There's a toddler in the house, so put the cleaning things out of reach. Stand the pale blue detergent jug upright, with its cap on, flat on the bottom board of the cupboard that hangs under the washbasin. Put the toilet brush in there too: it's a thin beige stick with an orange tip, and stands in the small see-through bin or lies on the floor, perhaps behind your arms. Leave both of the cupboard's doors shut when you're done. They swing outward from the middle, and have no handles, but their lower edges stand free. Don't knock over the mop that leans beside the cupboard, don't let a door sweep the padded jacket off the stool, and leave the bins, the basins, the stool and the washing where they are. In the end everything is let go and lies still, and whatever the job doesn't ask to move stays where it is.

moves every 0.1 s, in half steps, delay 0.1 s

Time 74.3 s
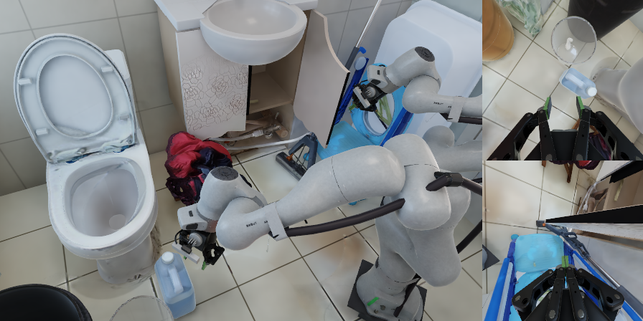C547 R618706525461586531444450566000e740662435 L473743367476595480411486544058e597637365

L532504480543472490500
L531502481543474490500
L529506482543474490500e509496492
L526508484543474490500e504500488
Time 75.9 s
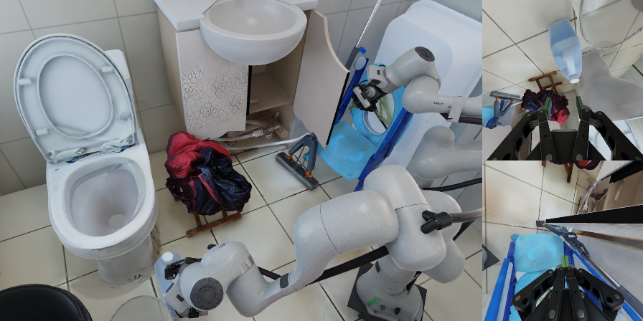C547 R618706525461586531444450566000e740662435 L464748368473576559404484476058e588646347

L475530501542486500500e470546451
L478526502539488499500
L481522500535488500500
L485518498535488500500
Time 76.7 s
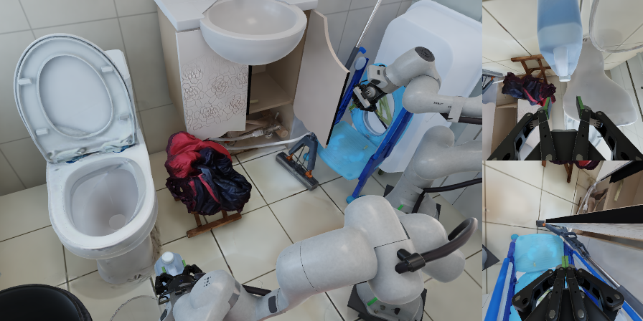C547 R618706525461586531444450566000e740662435 L454754370464554576408494461058e579659336

L497510499523492500500
L497512499523492500500
L499512498524492502500
L502508496520494502500
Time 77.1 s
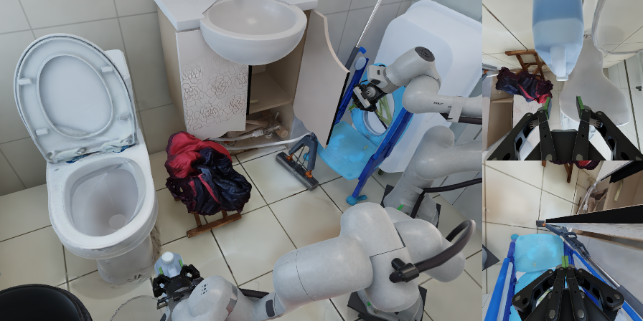C547 R618706525461586531444450566000e740662435 L451755370461548579410498457058e578662334

L509506495514498501500
L513502494510498501500
L514498496507500500500
L517498497507500500500
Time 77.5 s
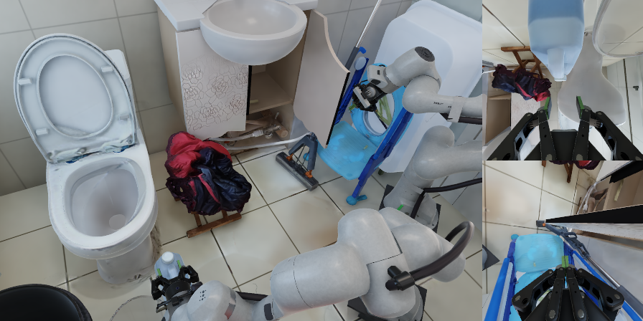C547 R618706525461586531444450566000e740662435 L450757370460544580410499456058e577665332

L517500497507500500500
L517502497
L515506498
L514506501
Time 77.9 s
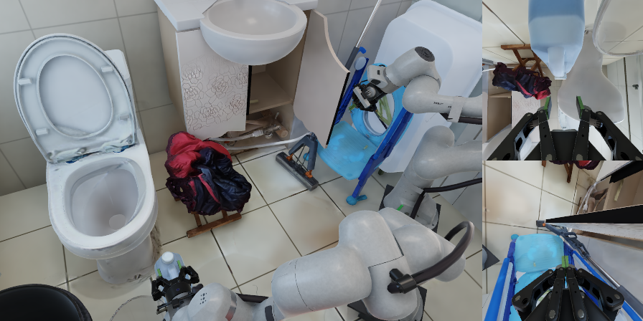C547 R618706525461586531444450566000e740662435 L451756369460542581410500456058e577665331

L509504504
L506500506
L502498503
hold
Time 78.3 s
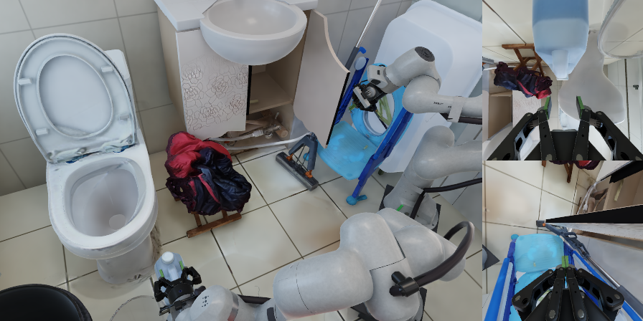C547 R618706525461586531444450566000e740662435 L452757370460541582410501456058e578665330

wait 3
L498524508495500499500
L497548518492500498500
L495550519492500498500
L493560523493500497500
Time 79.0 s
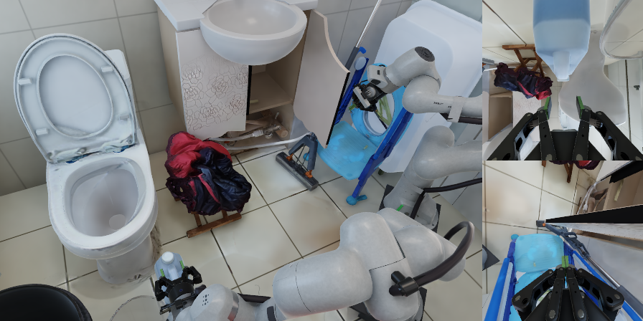C547 R618706525461586531444450566000e740662435 L453758371460542582410500456058e577666330

L489562521493500497500
L487556513
L486556511
L485550507
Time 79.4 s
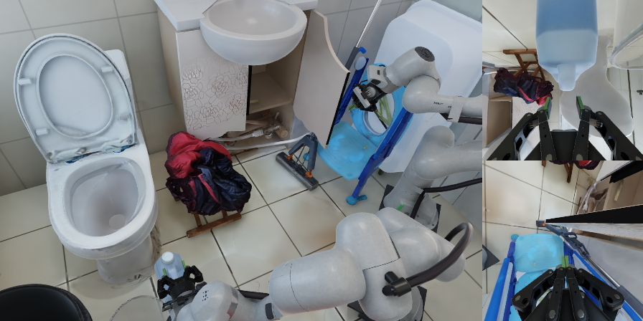C547 R618706525461586531444450566000e740662435 L453764374461544581410501456058e575667331

L483546503
L482538502
L479534501
L478532502
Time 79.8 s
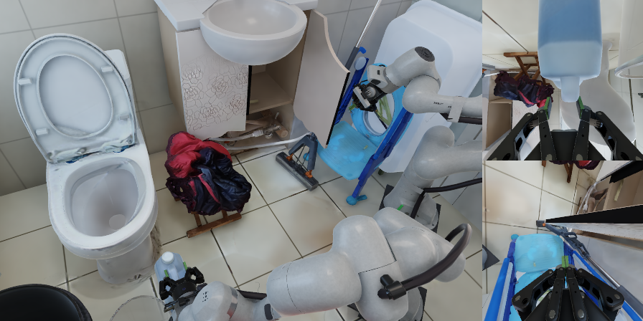C547 R618706525461586531444450566000e740662435 L454769375461544581410501456058e574669330

L476534503
L476536503
L476536503
L477532500
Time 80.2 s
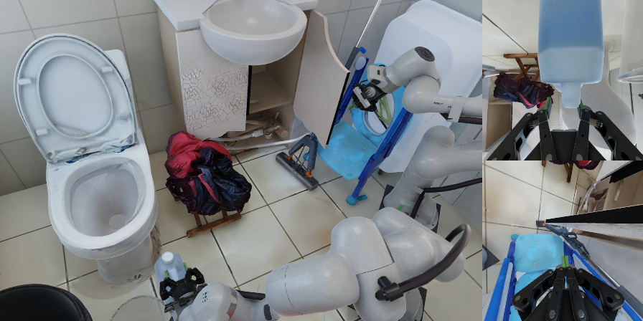C547 R618706525461586531444450566000e740662435 L454771375461544581410501456058e574670330

L477526500
L477520497
L477518497
L481516500
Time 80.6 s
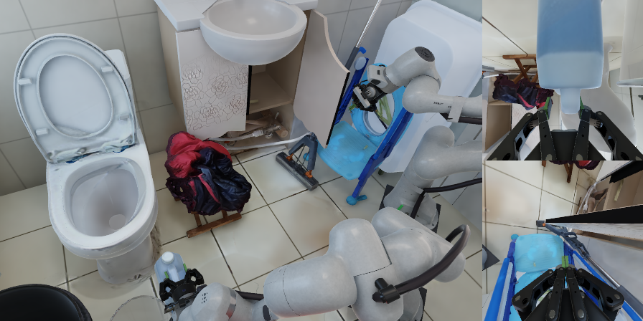C547 R618706525461586531444450566000e740662435 L453773375461544581410501456058e573672330

L487514501
L494508501
hold
L502500496
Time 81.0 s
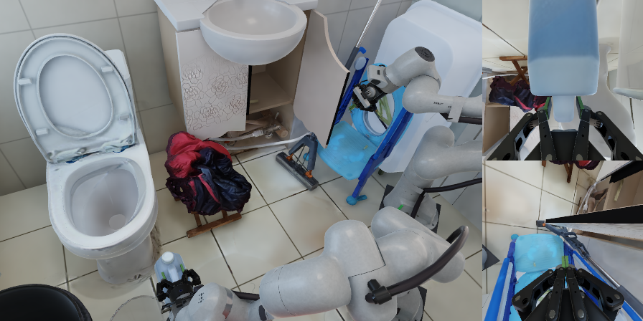C547 R618706525461586531444450566000e740662435 L450775376460544580410500456058e571674331

L505498497
L506498499
L507498500
L507498500
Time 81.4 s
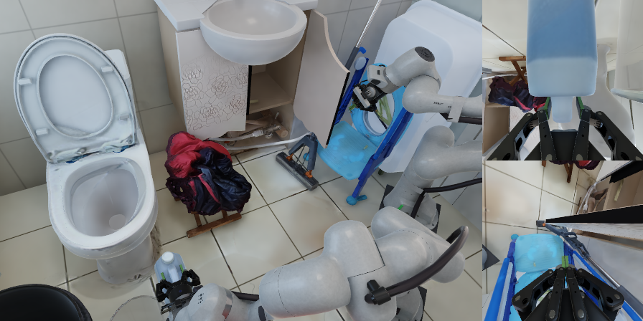C547 R618706525461586531444450566000e740662435 L450775375460545580410500456058e571675331

L506498499
L504496500
L504496500
L504496500
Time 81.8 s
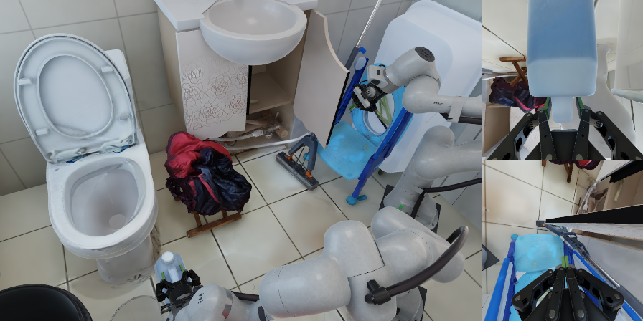C547 R618706525461586531444450566000e740662435 L450775375461545580410499456058e570674331

L504496500e494484525
L504496500e485474552
L503494501e475466578
L496490505e469466599
L489486509e467470607
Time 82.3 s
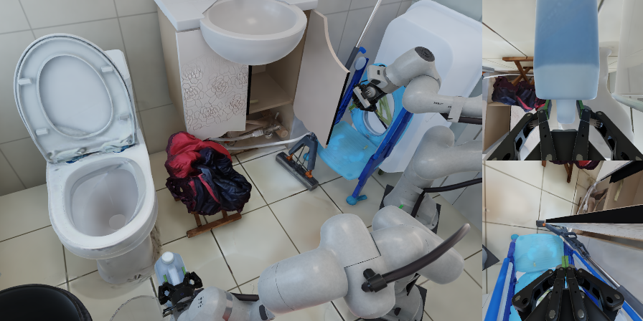C547 R618706525461586531444450566000e740662435 L452776374462545581410502456058e569672336

L489490509
L493498504
L498506497
L502508487505500501500
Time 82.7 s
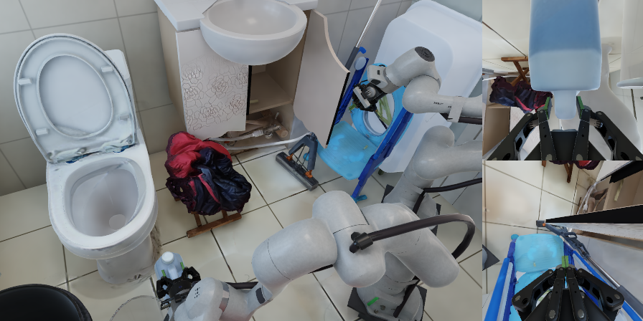C547 R618706525461586531444450566000e740662435 L450773377462547579410500457058e566668348

L502508485
L499506491
L496504500
L494500506
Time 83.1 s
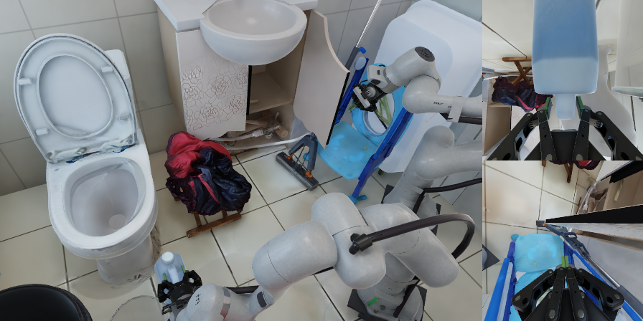C547 R618706525461586531444450566000e740662435 L451774375461546580410500456058e565669347

L493498507
L494498506
L497498507
L499500505
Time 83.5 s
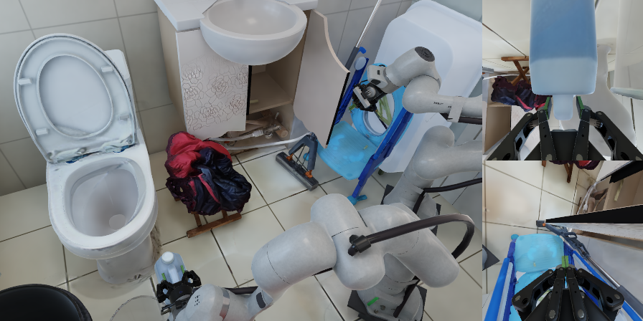C547 R618706525461586531444450566000e740662435 L451774375461545581410500457058e565669347

L500502504
hold
hold
hold
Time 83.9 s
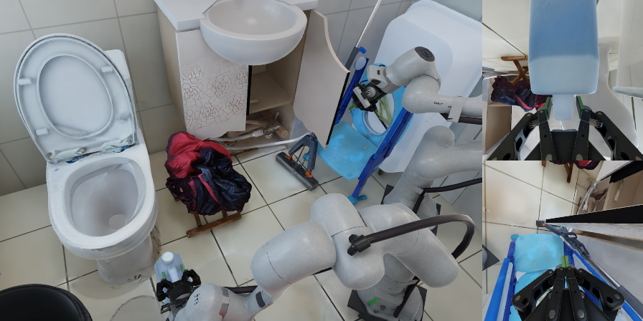C547 R618706525461586531444450566000e740662435 L451774376462545581410500457058e565669347

hold
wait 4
L501502497499498498460
L499504498500498500460
L499502498500500500460
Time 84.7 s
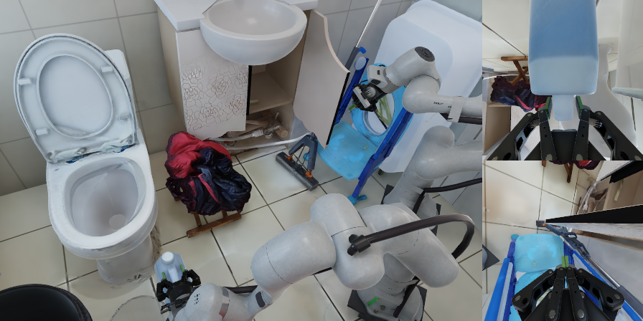C547 R618706525461586531444450566000e740662435 L450774375461545580410500456047e565669347

L500502500500500500460
L500500500500500500472
L500500500500500500472
L500500500500500500472
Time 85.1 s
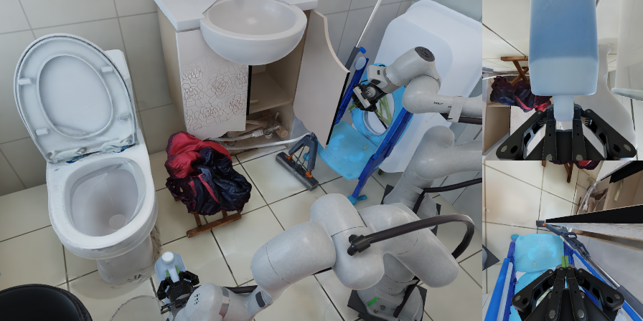C547 R618706525461586531444450566000e740662435 L450775375461545580410500456027e565669348

hold
L500496500
L500492500
L500484500
L500474500
L504454502
L507434503
L516410507
L526386512
L528386511
L525388510
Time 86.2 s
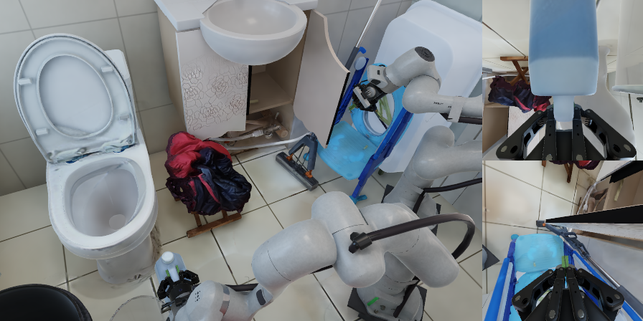C547 R618706525461586531444450566000e740662435 L451774376461547579411501455027e566668348

L520398509505504504490
L513406511505504504490
L508414509506504506490
L500422504504504507490
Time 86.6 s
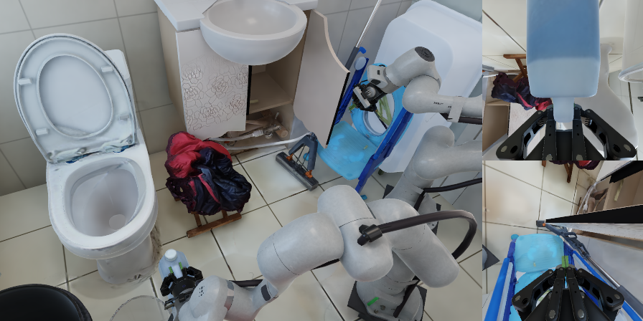C547 R618706525461586531444450566000e740662435 L454769377462547579411502455027e569663350

L495438499502502508490
L491458494501500506490
L492482491
L496500493
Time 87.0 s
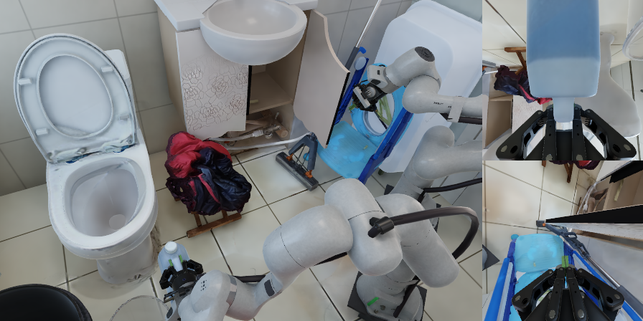C547 R618706525461586531444450566000e740662435 L454759377461545580410501456027e572659351

L496512498
L497512502
L493510504
L490506504
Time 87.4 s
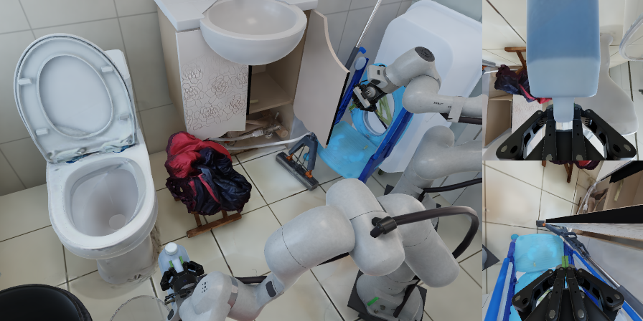C547 R618706525461586531444450566000e740662435 L455760376461545580410501456027e572658350

L488502503
L487500501
L487498498
L489498497
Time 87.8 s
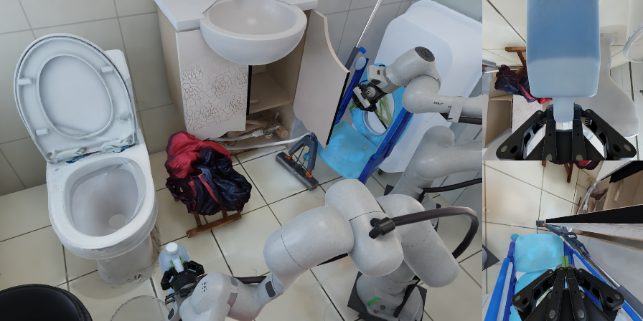C547 R618706525461586531444450566000e740662435 L455760377462545581410502456027e572659350

L491498496
L495500499
hold
hold
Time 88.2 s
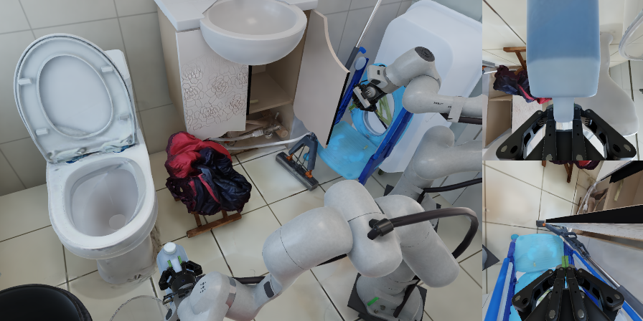C547 R618706525461586531444450566000e740662435 L453760377461545580410500456027e571659350

hold
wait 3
L512480509
L524460516
L543428528
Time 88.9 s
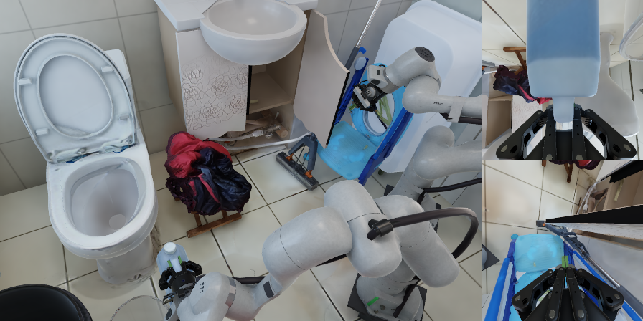C547 R618706525461586531444450566000e740662435 L453760378461545581410500457027e572658350

L563400539
L582378546
L595368548
L600366549502494496490
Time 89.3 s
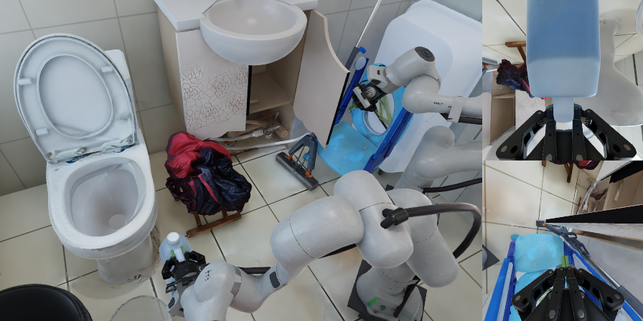C547 R618706525461586531444450566000e740662435 L457749382462544581409498458027e578652353

L602370548502494496490
L601374546502494496490
L597376544504494495490
L590376544504492495490
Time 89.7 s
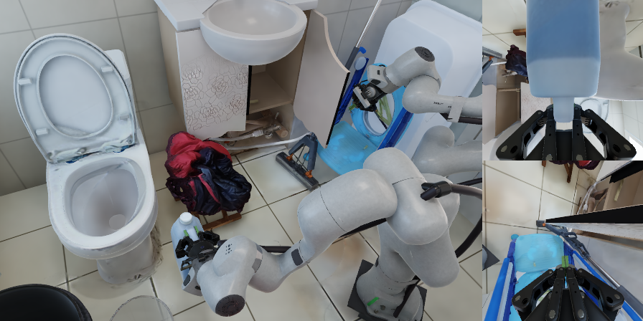C547 R618706525461586531444450566000e740662435 L469732390462545581409498459027e593640360

L584374542505492497490
L575370543503494498490
L568368545504494500490
L557366547504496500490
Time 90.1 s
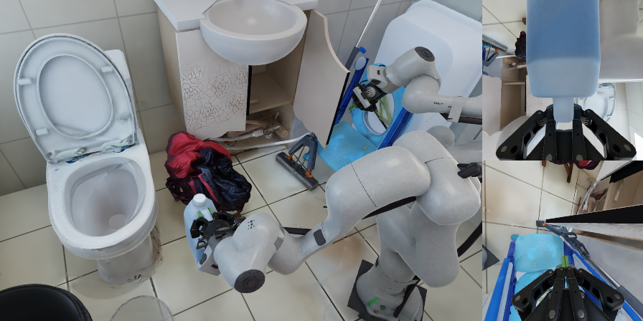C547 R618706525461586531444450566000e740662435 L479716398463545581409499459027e608633367

L546364549504498500490
L537364553504500500490
L526364554504502500490
L516366556504504500490
